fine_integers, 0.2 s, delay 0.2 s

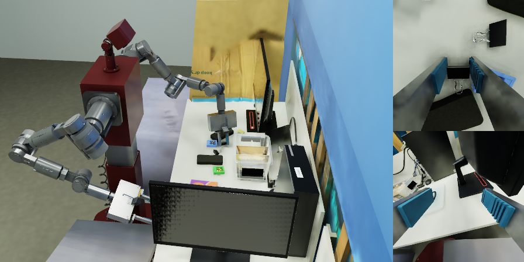R 227 -385 163, 93 0 -36, -12 -94 -32, 74. L 463 284 23, 11 -25 -96, -92 -40 0, 33. Camera 503 -1498 1314, -9 82 -56, 99 10 0
22722,-38482,16270,-24087,4168,-16432,7400,46276,28411,2329,24858,-16232,3537,3289

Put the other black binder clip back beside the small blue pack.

22719,-38487,16269,-24085,4187,-16432,7400,47033,27583,3254,26652,-13610,3792,2872
